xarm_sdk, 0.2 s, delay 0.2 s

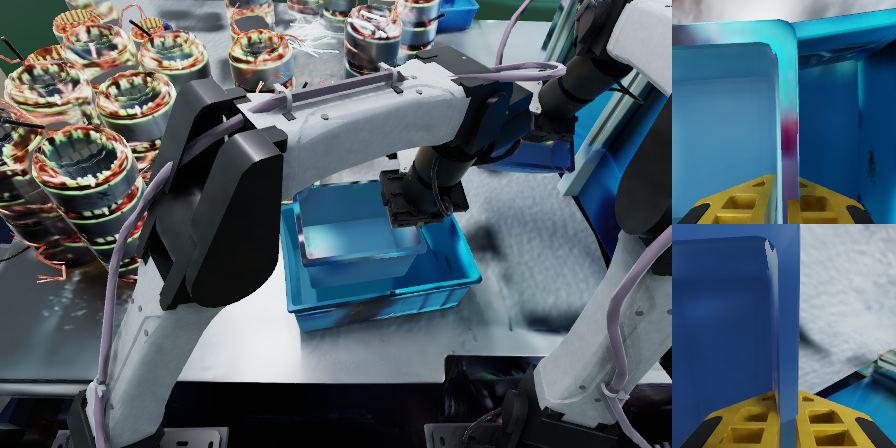R 437 -318 173, 45 7 -89, 88 -17 44, 2. L 284 -115 131, 25 9 -96, 15 -99 -5, 4. Camera -81 -1 569, 63 -2 -77, -2 -100 1
right.set_servo_cartesian([436.8, -318.5, 172.8, 153.9, -7.7, 83.1])
right.set_gripper_position(22)
left.set_servo_cartesian([283.9, -115.4, 131.5, -177.2, -15.3, 8.1])
left.set_gripper_position(35)

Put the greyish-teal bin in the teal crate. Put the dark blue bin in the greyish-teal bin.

right.set_gripper_position(0)
left.set_servo_cartesian([281.6, -128.9, 75.9, -178.3, -15.5, 8.4])
left.set_gripper_position(0)
